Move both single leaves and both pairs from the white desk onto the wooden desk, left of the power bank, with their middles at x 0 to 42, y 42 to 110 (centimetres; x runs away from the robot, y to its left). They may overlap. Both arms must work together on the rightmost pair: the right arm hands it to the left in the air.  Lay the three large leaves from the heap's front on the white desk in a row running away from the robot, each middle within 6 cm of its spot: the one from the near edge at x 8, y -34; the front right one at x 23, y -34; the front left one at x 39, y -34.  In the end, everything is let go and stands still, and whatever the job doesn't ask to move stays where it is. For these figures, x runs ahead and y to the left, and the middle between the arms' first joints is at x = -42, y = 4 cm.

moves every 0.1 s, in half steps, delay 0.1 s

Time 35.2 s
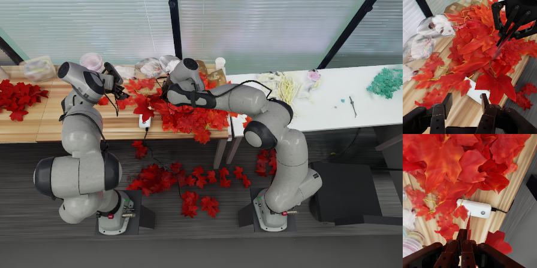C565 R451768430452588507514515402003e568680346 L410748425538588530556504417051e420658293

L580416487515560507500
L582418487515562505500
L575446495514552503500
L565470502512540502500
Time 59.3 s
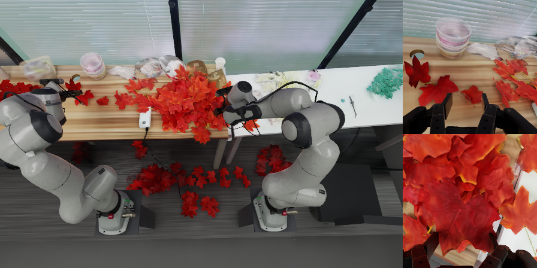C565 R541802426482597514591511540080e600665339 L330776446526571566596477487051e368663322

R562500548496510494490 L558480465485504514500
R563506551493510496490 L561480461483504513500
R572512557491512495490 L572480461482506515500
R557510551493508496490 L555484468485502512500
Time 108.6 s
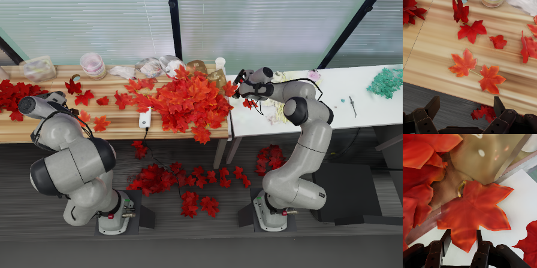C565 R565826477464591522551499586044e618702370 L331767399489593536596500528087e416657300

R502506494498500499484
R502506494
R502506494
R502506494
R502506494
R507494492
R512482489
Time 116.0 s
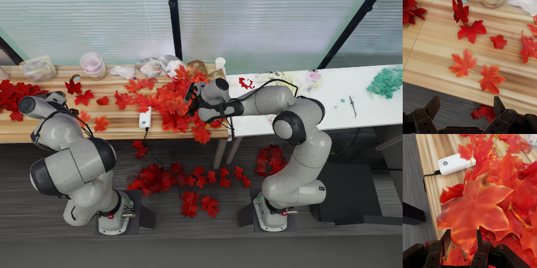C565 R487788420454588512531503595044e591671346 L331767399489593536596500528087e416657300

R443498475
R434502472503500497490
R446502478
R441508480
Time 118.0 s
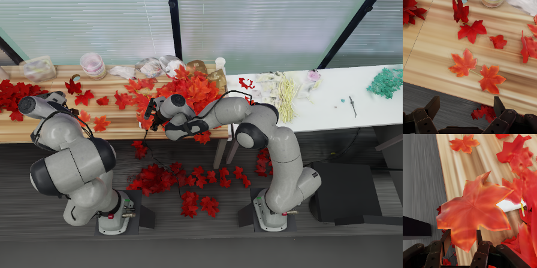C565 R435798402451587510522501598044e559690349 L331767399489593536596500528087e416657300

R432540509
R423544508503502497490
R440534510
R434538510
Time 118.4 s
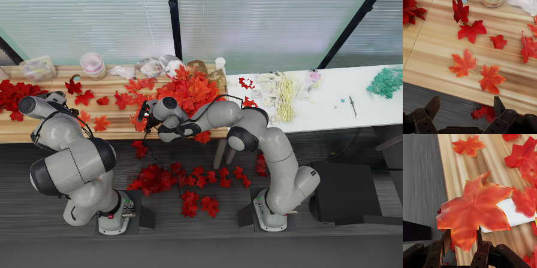C565 R425803401451587509520501598044e552699349 L331767399489593536596500528087e416657300

R431540511
R422542512501504498490
R439534513
R434538516
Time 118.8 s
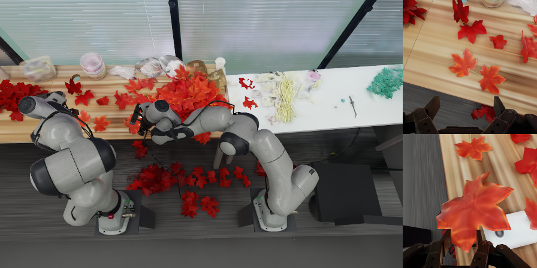C565 R415808400451587508519501598044e545709348 L331767399489593536596500528087e416657300

R431542517503504499490
R433538518
R441546518
R455554521504504499490
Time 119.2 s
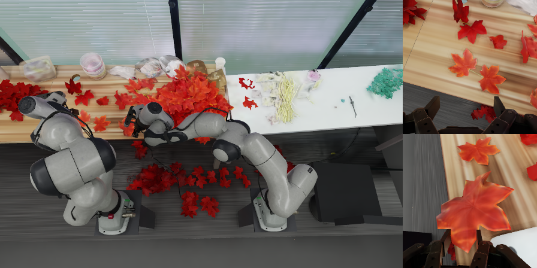C565 R405814399451587507518503598044e539722346 L331767399489593536596500528087e416657300

R475556525504504499490
R489556528504504499490
R498538527507502498490
R502518526507502498490
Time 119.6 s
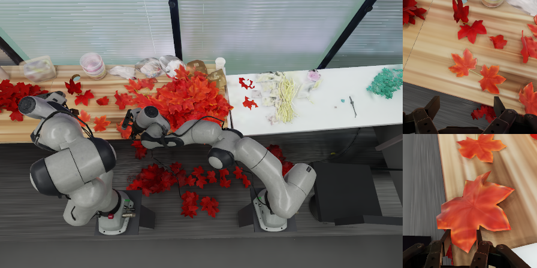C565 R400822399450587507519503598044e535736342 L331767399489593536596500528087e416657300

R503502522505502497490
R504494518505502497490
R505494516504502495515
R508498515504500495515
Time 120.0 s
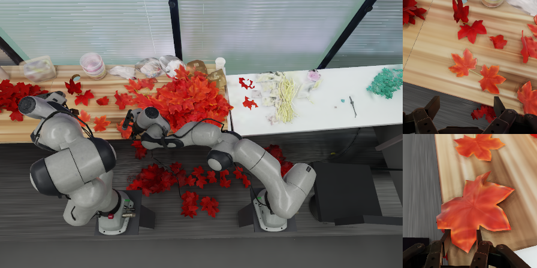C565 R400824400450586508519502598044e535740342 L331767399489593536596500528087e416657300

R506500513503502497515
R503502509503502499507
R503504503
R501504503
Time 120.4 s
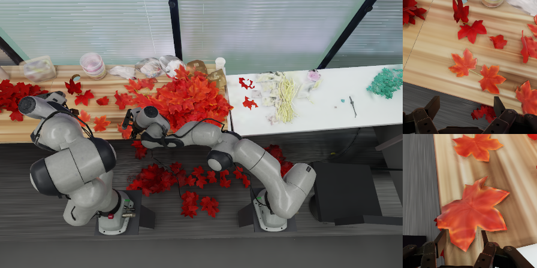C565 R400823401451587509518500598059e535740342 L331767399489593536596500528087e416657300

hold
hold
hold
hold
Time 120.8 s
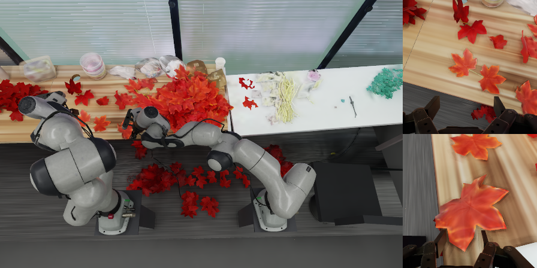C565 R401824402452587510519500598059e535741342 L331767399489593536596500528087e416657300

hold
R511480497
R521462494
R558436492497506497529
R596416490494512492529
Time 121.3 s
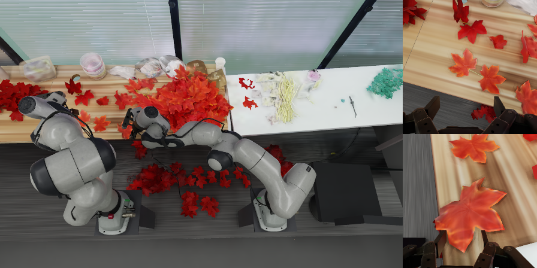C565 R400822402450586511520500598059e536737342 L331767399489593536596500528087e416657300

R626422489490518486528
R645436489489520482514
R654454486488522479500
R628474481490518484500
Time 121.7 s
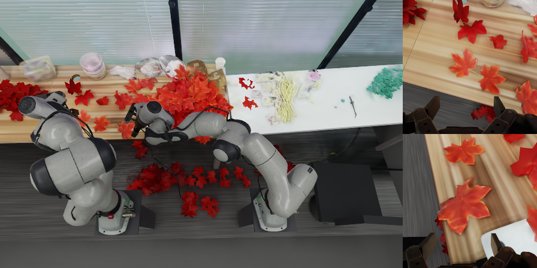C565 R410811404454588512529502596088e541718346 L331767399489593536596500528087e416657300

R623482480490520486500
R620482481489522488500
R625478485489524488500
R608476485491520491500
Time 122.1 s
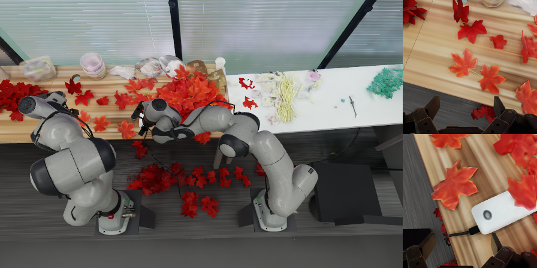C565 R424808404462592513539503592088e546703346 L331767399489593536596500528087e416657300

R612476487489520490500
R619478485489522490500
R630482484487526489500
R613484483487522489500
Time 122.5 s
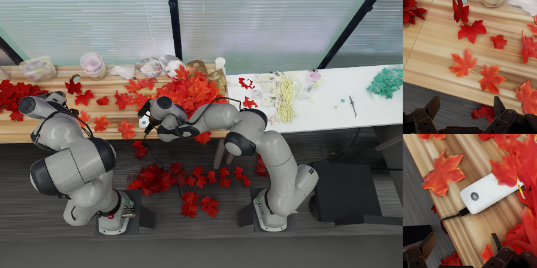C565 R435805405467594514548504587088e551695345 L331767399489593536596500528087e416657300

R618488480487522489500
R621492479487524487500
R632496478485526487500
R613494478487522489500
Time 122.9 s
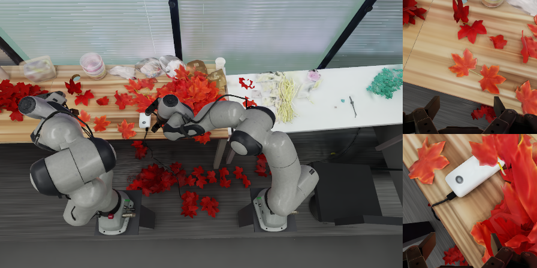C565 R448805405473596513558505581088e555688343 L331767399489593536596500528087e416657300

R615498477487522489500
R620502476487524487500
R628508477485528487500
R609506477489522490500
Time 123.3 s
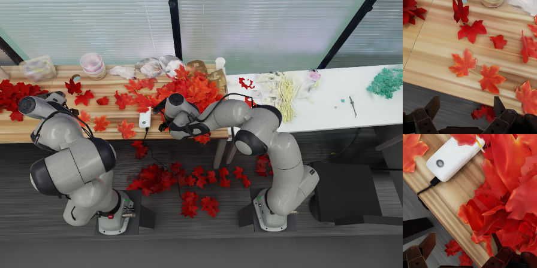C565 R460806405480597512567505574088e559683341 L331767399489593536596500528087e416657300

R611508476489522490500
R614510475487524489500
R623516473487528489500
R607510476488522492500
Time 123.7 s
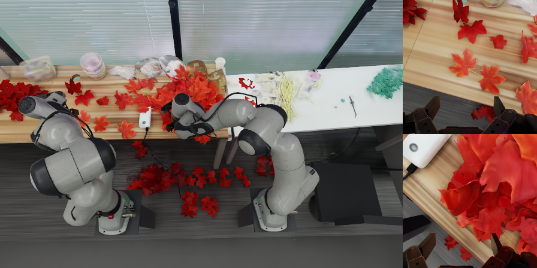C565 R472809405487599510575504566088e562680340 L331767399489593536596500528087e416657300

R609510475488522492500
R612510474486524491500
R620512475487528489500
R604508473488522492500
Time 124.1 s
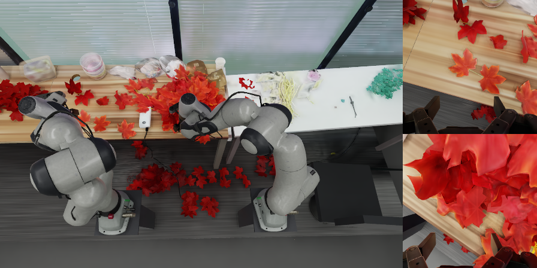C565 R484812405492599507581502558088e564678340 L331767399489593536596500528087e416657300

R599508474490522492500
R592508471489520494500
R590506471489520494500
R583504471489518494500
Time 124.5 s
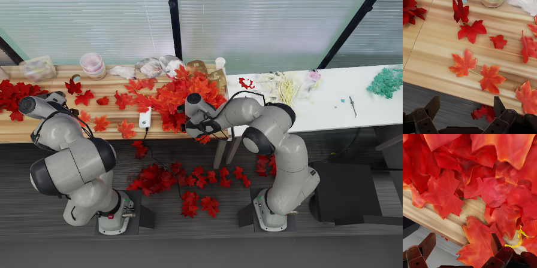C565 R495816406497600504587500550088e566676340 L331767399489593536596500528087e416657300

R575502472491516495500
R560496471492514497500
R547500471492510499500
R539502473494508500500
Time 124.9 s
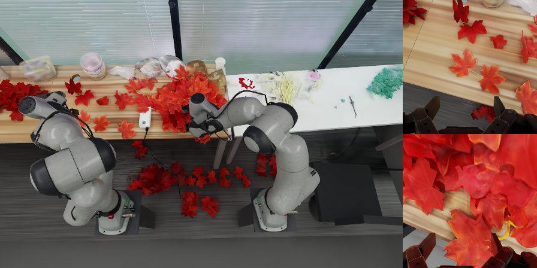C565 R502818405500600502589499545088e567676340 L331767399489593536596500528087e416657300

R534506473494506500500
R532510475494506500500
R529514476496506501500
R528516478496506501500
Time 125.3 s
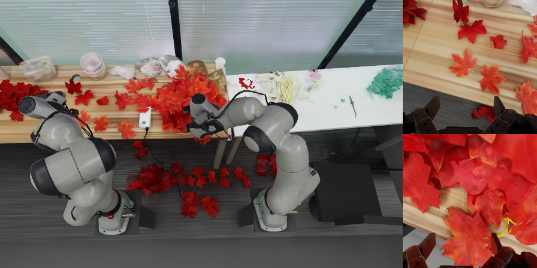C565 R503819404501600501590498544088e567676340 L331767399489593536596500528087e416657300

R525514481495504503500
R522512484497504503500
R521508486
R520506485
